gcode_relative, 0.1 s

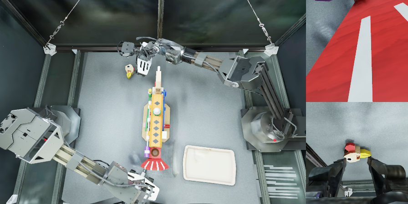R 284 115 66, 8 50 -87, -99 15 0, 40. L -204 76 50, 10 -4 -99, -39 -92 0, 33. Camera -146 29 828, 32 1 -95, 1 -100 0

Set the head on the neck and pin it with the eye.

T1 G91 G1 X1.2 Y-0.7 Z-2.4 A0.0 B0.0 C0.0 S40.8
T2 G91 G1 X0.0 Y0.0 Z0.0 A0.0 B0.0 C0.0 S33.7
